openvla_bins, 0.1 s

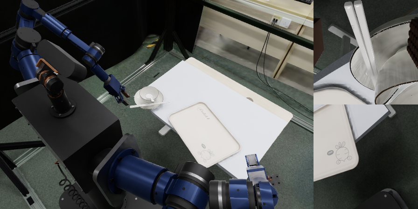R 301 222 697, 34 17 92, 16 96 -24, 75. L -173 -26 1333, 49 57 66, 2 -77 64, 51. Camera 1104, 0 -64 -77

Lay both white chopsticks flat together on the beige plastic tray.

128 128 128 128 128 128 255 132 131 129 127 127 122 134
